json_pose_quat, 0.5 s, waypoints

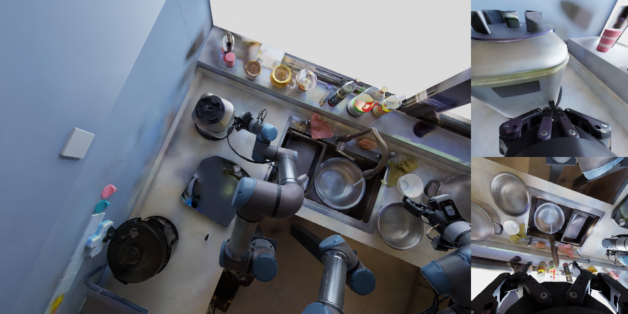R 381 -278 514, 48 2 -88, 0 100 2, 87. L 720 436 91, 37 58 -72, 84 -54 0, 0. Camera 349 385 1358, 12 2 -99, 13 -99 -1
{"right": {"position": [0.381, -0.278, 0.514], "rotation": [0.248, 0.004, 0.969, 0.011], "gripper": 0.087}, "left": {"position": [0.720, 0.436, 0.091], "rotation": [0.180, -0.814, -0.447, -0.325], "gripper": 0.000}}

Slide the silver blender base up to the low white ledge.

{"right": {"gripper": 0.088}, "left": {"position": [0.735, 0.456, 0.121], "rotation": [0.185, -0.807, -0.455, -0.328]}}
